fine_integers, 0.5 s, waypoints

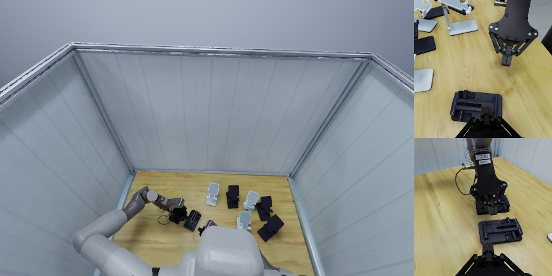R 269 80 92, 43 75 -50, 87 -50 1, 0. L 332 152 73, -20 -76 -61, -97 25 0, 0. Camera -59 59 1178, 68 1 -73, 4 -100 3
26908,7962,9173,-20372,-11882,-11828,0,33164,15243,7335,14220,-18413,6915,0

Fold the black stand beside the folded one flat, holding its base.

26941,7976,11210,-20374,-11882,-11823,4092,33414,15894,10578,14220,-18416,6929,4091
